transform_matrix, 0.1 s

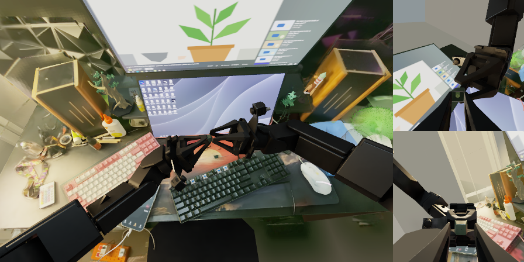R 440 -25 255, -6 98 21, 92 13 -36, 31. L 431 3 248, 27 -85 46, -24 -52 -82, 16. Base. Camera 218 24 655, 51 0 -86, -1 -100 -1
right matrix: 0.378 0.924 -0.056 0.440 -0.175 0.131 0.976 -0.025 0.909 -0.359 0.211 0.255; gripper: 0.031
left matrix: -0.933 -0.242 0.267 0.431 -0.109 -0.516 -0.849 0.003 0.343 -0.822 0.455 0.248; gripper: 0.016
base: 0.000 0.000 0.000

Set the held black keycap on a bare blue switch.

right matrix: 0.378 0.924 -0.059 0.439 -0.179 0.135 0.975 -0.022 0.908 -0.358 0.216 0.257; gripper: 0.032
left matrix: -0.933 -0.242 0.267 0.431 -0.109 -0.516 -0.850 0.003 0.344 -0.822 0.455 0.248; gripper: 0.014
